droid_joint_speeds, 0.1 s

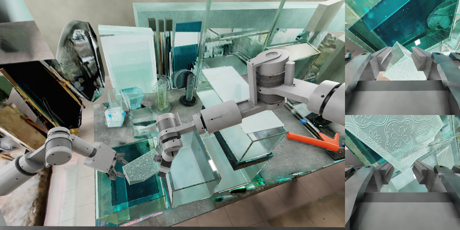R joints -12 103 -11 -66 62 67 29, 464 34 327, 29 11 -95, 94 -25 25, 41. L joints 72 79 -57 -112 -31 90 -138, 444 219 327, 11 -37 -92, 96 -20 19, 42. Torso joints 176. Base. Camera 104 -1 1062, 68 0 -73, 0 -100 1

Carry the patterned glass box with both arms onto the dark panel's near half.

[-0.10, 0.48, 0.14, 0.67, -0.01, 0.04, -0.24, 0.45, 0.40, -0.28, -0.25, -0.22, -0.10, -0.15, 0.23, 0.44, 0.000, 0.000, 0.000, 0.00]
